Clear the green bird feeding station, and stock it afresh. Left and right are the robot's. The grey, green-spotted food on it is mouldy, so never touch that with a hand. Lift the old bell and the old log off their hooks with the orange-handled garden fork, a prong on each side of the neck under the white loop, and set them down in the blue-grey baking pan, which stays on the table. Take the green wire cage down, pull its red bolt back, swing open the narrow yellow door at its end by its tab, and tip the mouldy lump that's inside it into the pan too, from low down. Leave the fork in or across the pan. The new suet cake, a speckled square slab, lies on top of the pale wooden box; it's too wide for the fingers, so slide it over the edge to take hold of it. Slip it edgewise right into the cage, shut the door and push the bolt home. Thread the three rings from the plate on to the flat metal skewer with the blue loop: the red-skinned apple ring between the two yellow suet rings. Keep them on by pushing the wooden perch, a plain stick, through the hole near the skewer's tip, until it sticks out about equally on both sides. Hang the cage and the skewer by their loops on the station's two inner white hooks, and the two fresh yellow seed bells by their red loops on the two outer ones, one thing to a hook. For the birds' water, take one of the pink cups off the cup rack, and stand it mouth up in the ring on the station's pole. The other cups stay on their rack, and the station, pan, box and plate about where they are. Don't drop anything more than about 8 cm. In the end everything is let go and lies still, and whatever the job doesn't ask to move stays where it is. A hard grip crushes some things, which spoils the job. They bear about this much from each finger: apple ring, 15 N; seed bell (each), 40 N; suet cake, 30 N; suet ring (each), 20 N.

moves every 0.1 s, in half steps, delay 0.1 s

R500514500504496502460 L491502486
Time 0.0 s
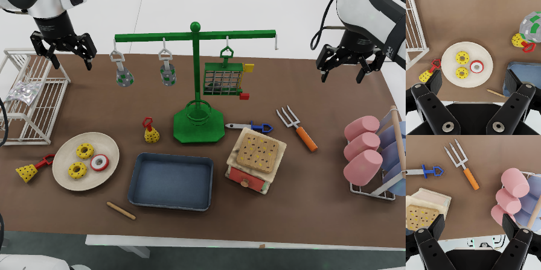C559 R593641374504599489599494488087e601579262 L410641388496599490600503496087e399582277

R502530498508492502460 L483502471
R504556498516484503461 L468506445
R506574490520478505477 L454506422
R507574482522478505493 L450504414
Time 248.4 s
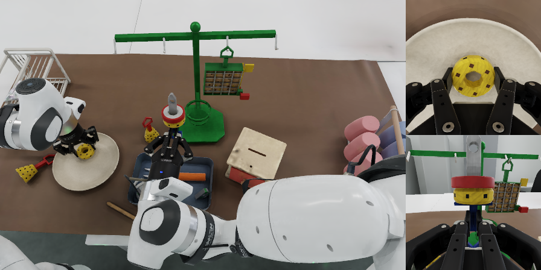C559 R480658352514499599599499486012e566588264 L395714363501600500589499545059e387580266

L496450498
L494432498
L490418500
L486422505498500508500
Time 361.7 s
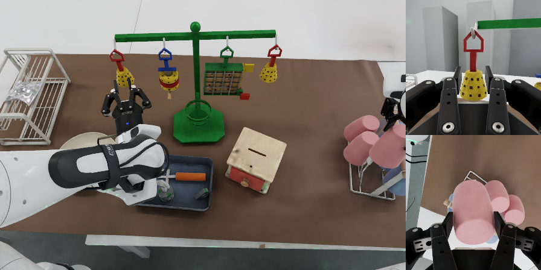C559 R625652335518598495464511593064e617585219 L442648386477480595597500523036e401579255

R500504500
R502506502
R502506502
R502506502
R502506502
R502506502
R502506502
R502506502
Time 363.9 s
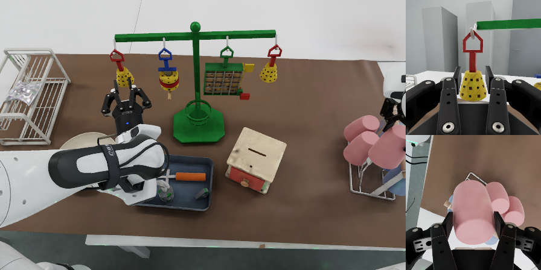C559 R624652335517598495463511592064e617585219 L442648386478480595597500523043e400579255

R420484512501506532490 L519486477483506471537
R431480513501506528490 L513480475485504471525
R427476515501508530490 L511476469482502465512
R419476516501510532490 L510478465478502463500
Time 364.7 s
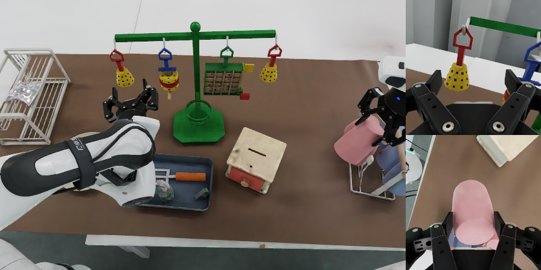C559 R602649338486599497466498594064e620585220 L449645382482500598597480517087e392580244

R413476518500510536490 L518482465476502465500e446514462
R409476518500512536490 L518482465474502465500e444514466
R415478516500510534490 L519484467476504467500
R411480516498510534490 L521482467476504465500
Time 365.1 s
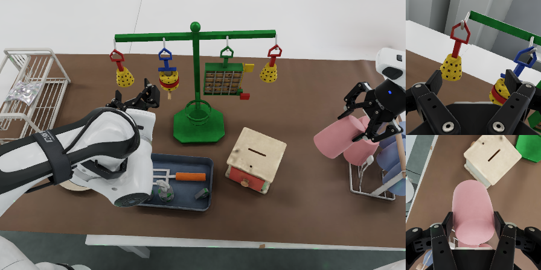C559 R590646340468595499470491595064e622585221 L452643379486513598593467518087e386582240

R407482514498510538490 L520482465474504463500
R412486512498510534490 L520484465476504467500
R410488512498510536490 L522480465476504467500
R404488510498510538490 L524480463476506465500
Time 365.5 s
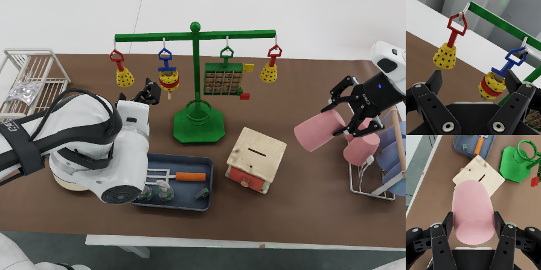C559 R577643343452587501476485596064e624585222 L455642375492525596587456519087e381583238

R412488508498508536490 L522482465476506467500
R410486508498508536490 L524480465476506465500
R406484508500508538490 L524480465474506463500
R412484506500508536490 L525480467476504465500
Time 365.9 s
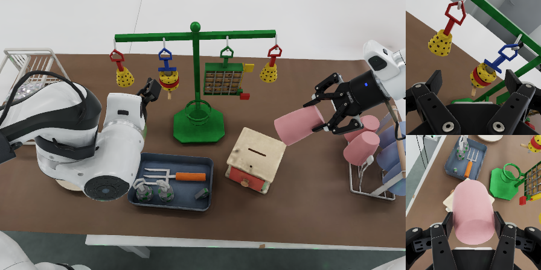C559 R564641345437577504483481597064e626585224 L458640372499536593581445522087e376585236

R410484504500506536490 L526478465476506465500
R406482504502506538490 L528478465476506463500
R414482504502504536490 L526480465478506467500
R412484504504504538490 L526478465478506465500
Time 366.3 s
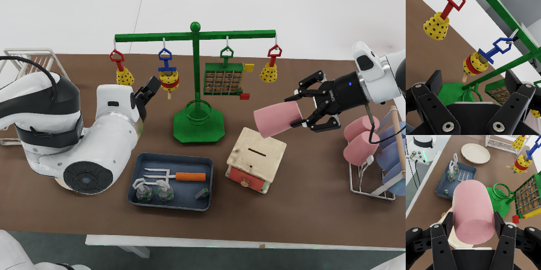C559 R551638347424565507491479597064e628585226 L462638368508545589572436526087e372586236

R410482504504504540490 L526476463476506463500
R416484504504504536490 L526478465476506467500
R414484504504504536490 L526476465476508465500
R410482506504504538490 L528476463476508463500
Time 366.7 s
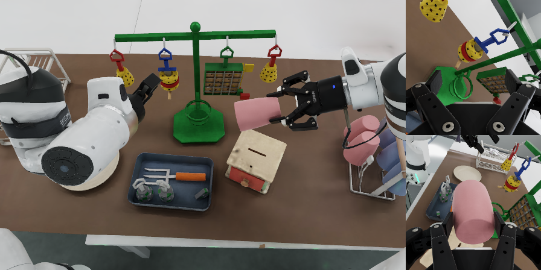C559 R538636349414549511499477597064e631585230 L466636365518552583563429531087e367588236

R416484508504504536490 L526476465478506465500
R412486510502504536490 L528476463476506463500
R408484512502504536490 L530474459474508459500
R426488509503504528490 L526476463476508467500
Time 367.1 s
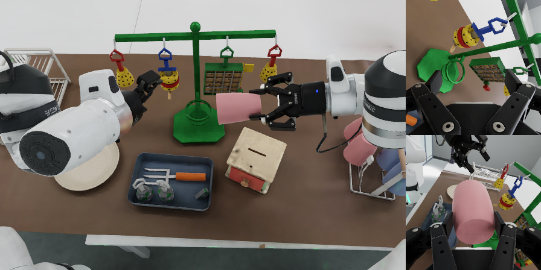C559 R526633350406531514507476597064e633585236 L470634362529556577552423537087e362589239

R438490509503502522490 L526476461474508463500
R448488508503502520490 L530474457472508459500
R464484508503502516490 L536470450470510453500
R476484509502502510490 L536470448468512451500
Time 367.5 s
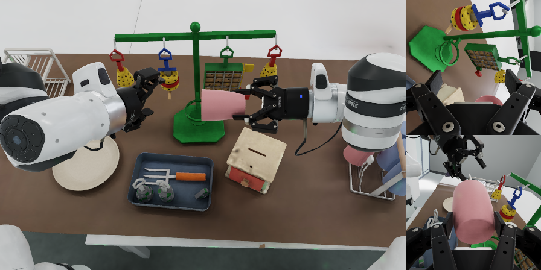C559 R517633351403520516511477597064e633584241 L474632358541559570540420544087e357592242

R484484509 L536470446466512449500
R488484509 L536472444466512447500e443536529
R488484507 L535474442464512448500e443536529
R488484507 L533476440464512450500
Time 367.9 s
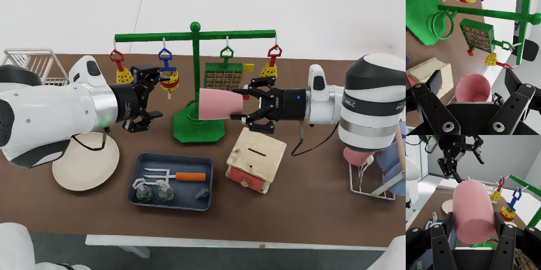C559 R516633351403518517512478597064e632584242 L480628354557557559524420554087e350594248

R488488505 L536478444466512451500
R492494504 L538478446468512453500
R494498504 L526484457476510463500
L525490467481506471500
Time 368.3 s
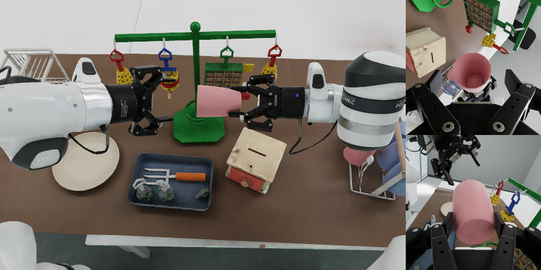C559 R515631352403517517513477596064e632584243 L485625349571551548512424564087e346597254

L523494477483504479500
L523496481485502481500
L523496485485502483500
L522500491487500487500
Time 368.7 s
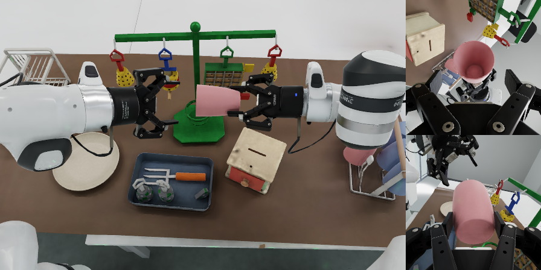C559 R515631352403517517513477596064e631583244 L488625347577547544508426567087e345598258

L522504497487498489500
L524506501490498490500
L522504503490498492500
L520502501490496492500
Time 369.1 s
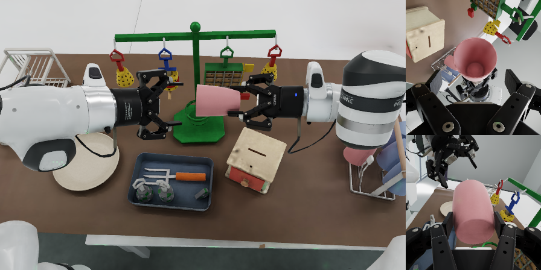C559 R515631352403517517513477596064e631583244 L490626347578546542507427568087e346597259

L514496499490496492500
L510492500492496492500
L508490500492496492500
L508488500492496492500
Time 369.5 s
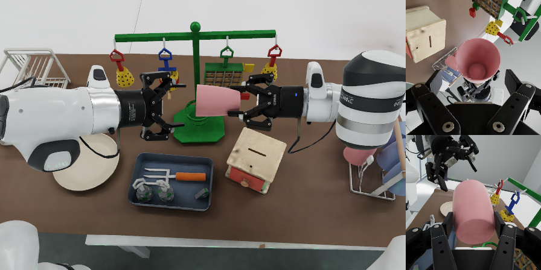C559 R515631352403517517513477596064e631583244 L492627347578546542507427568087e347596260

L508492500492496494500
L508494498496498496500
L506496500
L502498500
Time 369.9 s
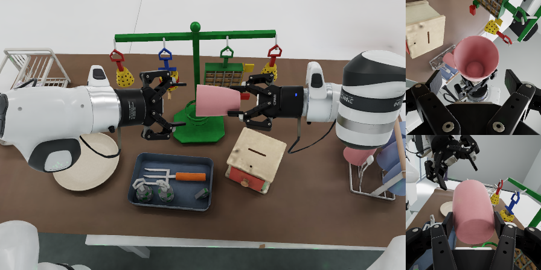C559 R515631352403517517513477596064e631583244 L492627347579545541504429571087e347596260

hold
hold
L498498502
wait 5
L502502504
L504502506500500502500
L511504512500500504500
L517506515500498506500
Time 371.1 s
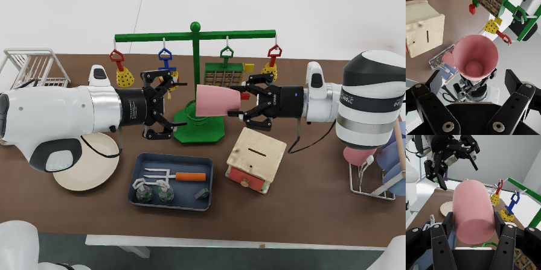C559 R515631352403517517513477596064e631583244 L493626347579545541504429571087e348595260

L519508517500500508500
L521508515500500508500
L516506509
L510504506
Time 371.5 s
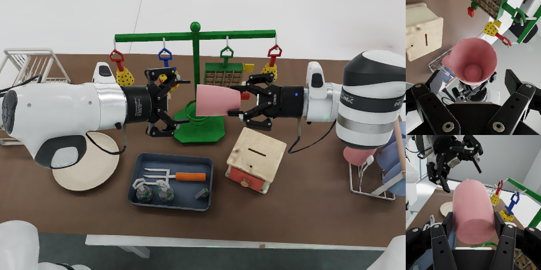C559 R515631352403517517513477596064e632583243 L495627349577547542505429570087e351593261

L510504504
L510504502
L516510505
L522514509
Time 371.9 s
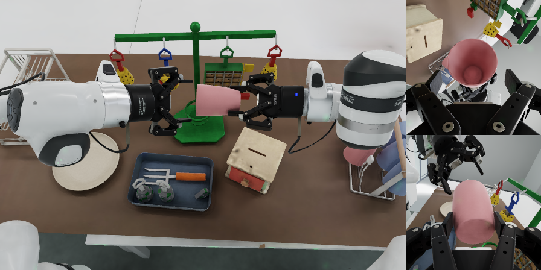C559 R515631352403517517513477596064e632583243 L496627350577548543506429570087e353592262

L531518513
L535520518
L537520520
L533518521
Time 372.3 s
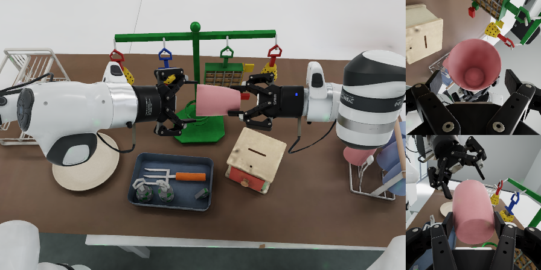C559 R515631352403517517513477596064e632583243 L499630351577548542506429570087e357590263

L527514519
L523512515
L521510513
L519510513
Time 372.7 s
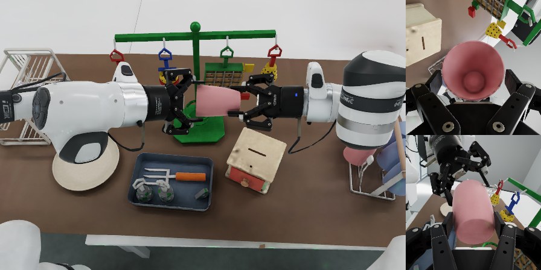C559 R515631352403517517513477596064e632583243 L503632353576549542507429570087e362588266

L517508511
L514508509
L514506509
L510504508
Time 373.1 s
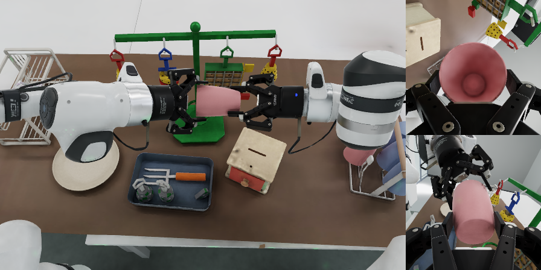C559 R515631352403517517513477596064e632583243 L505633354576549542507429570087e364587267

L508504506
L504502506
L504502504
L502500504498500498460
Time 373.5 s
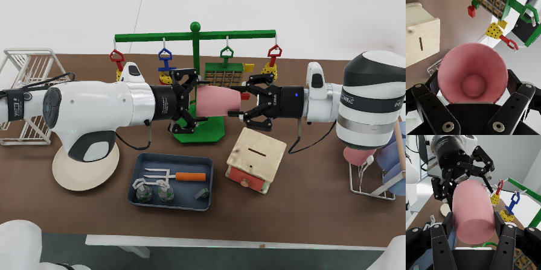C559 R515631352403517517513477596064e632583243 L505633355576549542507429570087e365586268

L504500502498500498460
L502500502498500498460
L502500502498500498460
R498502496 L502500502500500498460
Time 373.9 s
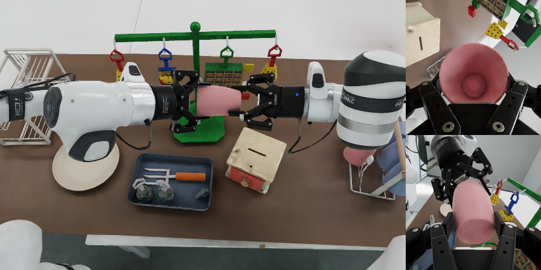C559 R515631352403517517513477596064e632584243 L506634355577549542506429570077e365586269

R498500496 L502498502500500498460
R498500496
R496500496
R496502496
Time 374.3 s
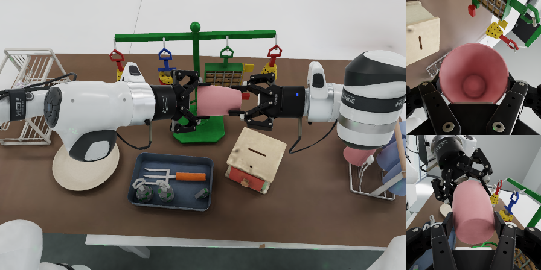C559 R515631352403517517513477596064e632584243 L506634355577548542506429571077e365587269

R496502496
R496502496
R496502496
R496502496
R496502496
R496502496
R496502496
R496502496
R496502496
R496502496
R496502496
R496502496
R496502496
R496502496
R496502496502498498520
R496502496500498498520
R496502496500498498520
R498504498500498498515
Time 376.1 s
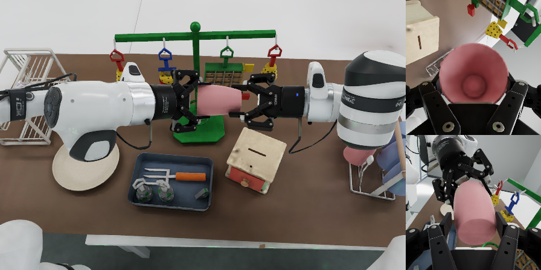C559 R515630351403516516512477596075e632584243 L506633355577547542505429571077e366587269

R506504508 L498506498
R508504510 L498506498
R508504510 L498506498
R508504510 L498506498
R508504510 L498506498
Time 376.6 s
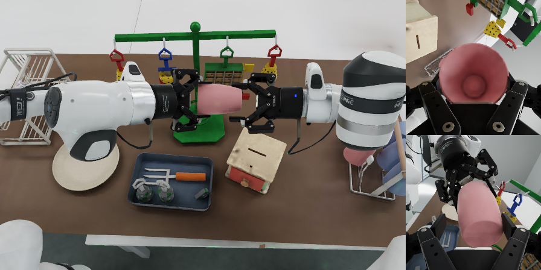C559 R514630351403517515511476597084e632583243 L506633355577547542505429570077e366586269

R506502510 L496504498
R506502510 L496502498
R504502508 L496502498
R502500506 L496500498
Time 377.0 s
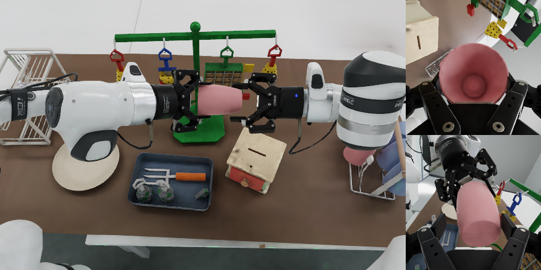C559 R515631351403517516511476596084e632584243 L506634355577548542505429571077e366586269

R500500504 L496500498
L496498498
L496498498
R506498502 L496498498
R516496499 L496498498
R534492496 L496498498
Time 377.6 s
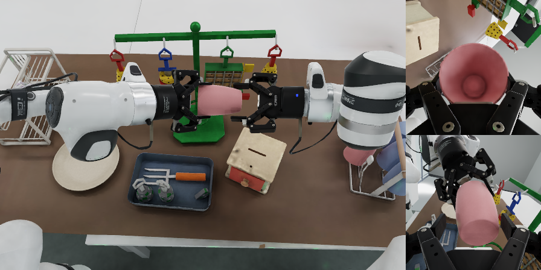C559 R515631352403518516512477597084e632584243 L506634355577548542505429571077e366586269

R552486494 L496498498
R573478485 L496498498
R591472478 L496498498
R575474473502500508500 L496498498
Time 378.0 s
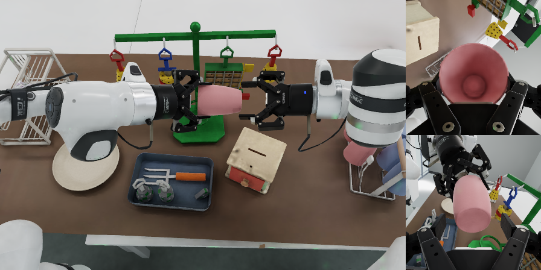C559 R522631353403520516511477597084e633584241 L506634355577548542505429571077e366586269

R579474466502500508500
R580478464502500506500
R583478466
R591476468500500506500 L498504500502502504490
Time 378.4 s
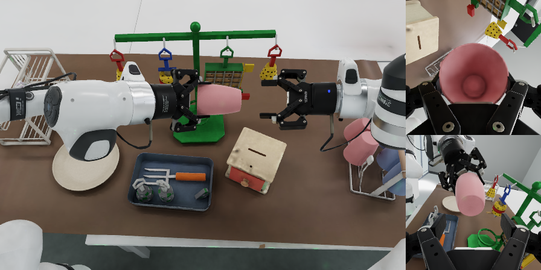C559 R534629352403520517512477596084e638587234 L506633355577548542505429571077e365587269

R595476468500500506500 L498506502502504508490
R597476468502498506500 L498506504504504510490
R569480471502498508500 L500502504504504506490
R569480471502500508500 L500502508507506512490
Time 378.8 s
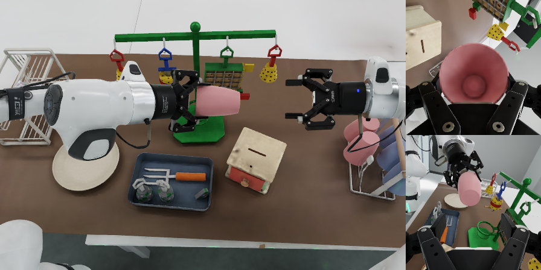C559 R548627350403520517512477597084e640591226 L505635356576550542509429570077e365587269

R571480473502500506500 L501506512511510520490
R569482473 L503506512511512522490
R565478475 L503506516515516527490
R559476477502500506500 L501510520520518533490
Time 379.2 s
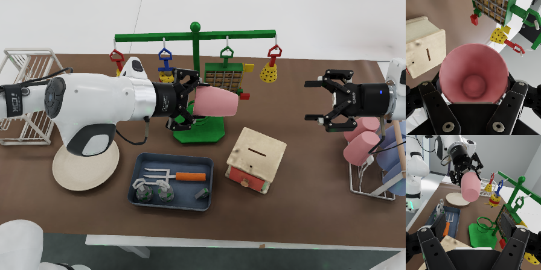C559 R559627349403520517512477597084e642593221 L504637357573556541518428566077e364587270

R537476482 L497514524524520539490
R519478487 L497514528524520541490
R506480490 L497514530526522541490
R500482490 L499516532526522543490
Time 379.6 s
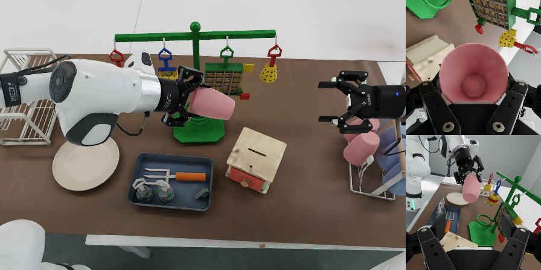C559 R565626347403519517513478597084e642595218 L502640359565565539539427557077e364588272

R500484492 L502518536526522543490
R500484492 L504518538528520545490
R500486494 L506520542528520545490e562476503
R500490496 L506522544530518547490
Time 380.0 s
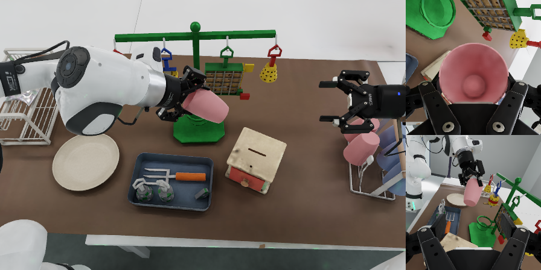C559 R565624347403518517513477596084e643596217 L499642362556574538560432543077e366587274

R498496498 L508522548530518549490
L508522546532518549490
R496504500 L508520546532518549490
R496504500 L508518546532518549490
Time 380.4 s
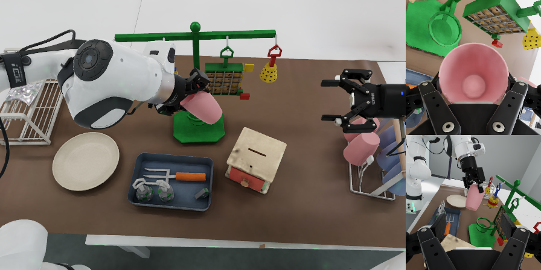C559 R565623346403517517513476596084e643596217 L497646366543580542577443528077e371585274

R496504500 L508518546532518549490
R498504500 L508518546532518549490
R498504502 L508518544532520549490
R500504502 L508518544532520549490
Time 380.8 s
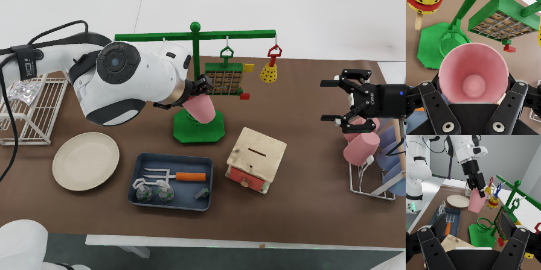C559 R565623346403517517512476596084e643596217 L495650370530583548591460513077e378583274

R500504502 L508518544532520549490
R500504502 L508516544532520549490
R500504502 L508518546530518545490
R500504502 L510518546528516543490
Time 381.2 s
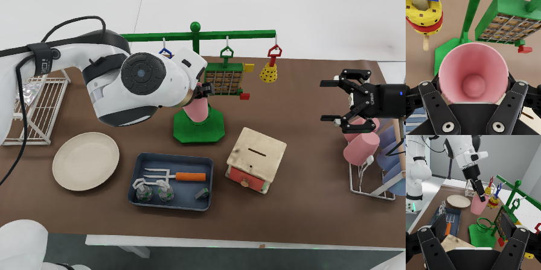C559 R565623346403517516512476596084e643596217 L493653374518582555598480498077e385582273

R500504502 L512522549524512533490
R502504502 L516526553521510527490
R502502502 L517528557517506517490
L519528559515504511490
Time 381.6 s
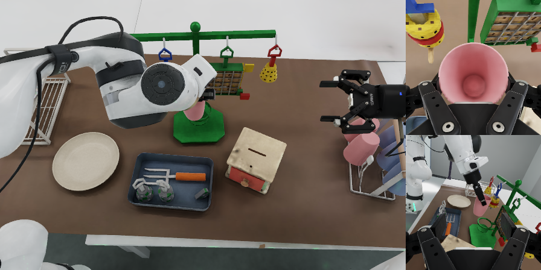C559 R565623346403517516512477596084e643596217 L493657378509580559599495491077e391581273

L520524553512502507490
L522520547510502506490
L524516541510502504490
L524514537508502502490
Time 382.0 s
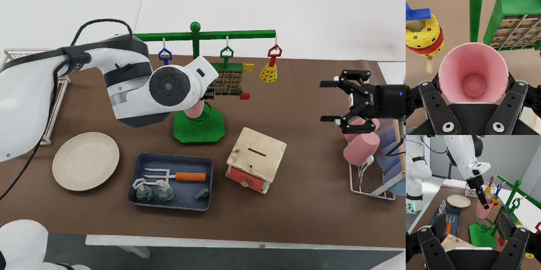C559 R565623346403517517512477596084e643596217 L493661383507579561600498491077e397581273

L524516535508502502490
L521512531506502502490
L521514529506502502490
L521514529
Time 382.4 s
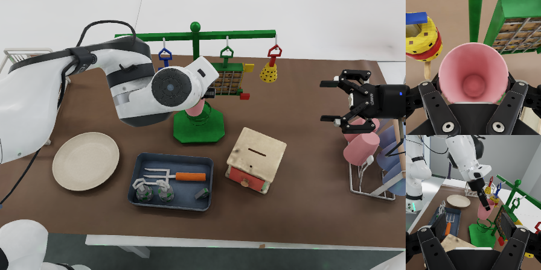C559 R565623346403517517513477596084e643596217 L493663385507578562600498490077e400581274

L521512525
L521510523
L521506521
L521504519
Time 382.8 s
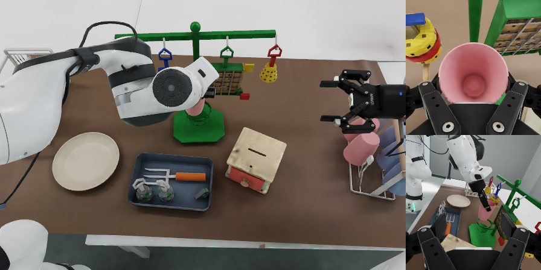C559 R565623346403517517513477596084e643596217 L493664387507578562599499490077e402581274

L521504517
L521504517
L517506515
L513508511
